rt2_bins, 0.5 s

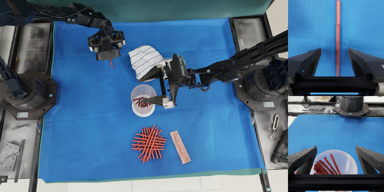R -44 16 174, -9 96 -25, 100 10 0, 67. L 207 156 21, 0 0 -100, -18 98 0, 47. Camera -271 28 795, 32 -2 -95, -4 -100 1

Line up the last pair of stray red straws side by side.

0 128 128 128 128 128 128 1 128 128 128 127 127 128 192
